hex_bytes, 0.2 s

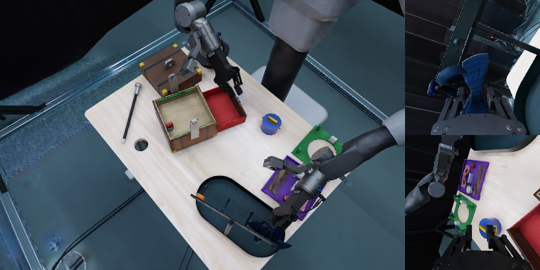R 102 682 483, 50 56 -66, -61 77 19, 22. L 179 745 93, -70 3 -71, -22 94 26, 36. Camera 879, 0 90 45, 100 0 0

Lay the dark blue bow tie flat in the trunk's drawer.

800800800800800800ADF80480A846800800800833
